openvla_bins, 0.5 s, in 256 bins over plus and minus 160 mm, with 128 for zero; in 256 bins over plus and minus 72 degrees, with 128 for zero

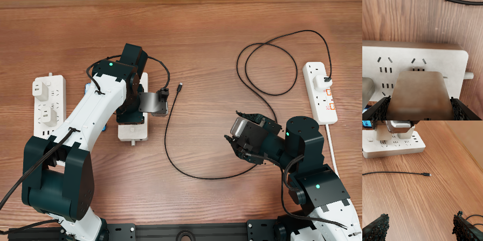R 131 16 739, -63 -41 66, 44 -89 -13, 55. L -129 -19 858, 1 29 96, 4 96 -29, 48. Camera 905, 0 -30 -95

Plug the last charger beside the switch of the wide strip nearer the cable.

128 128 128 128 128 128 159 128 128 134 126 127 128 12
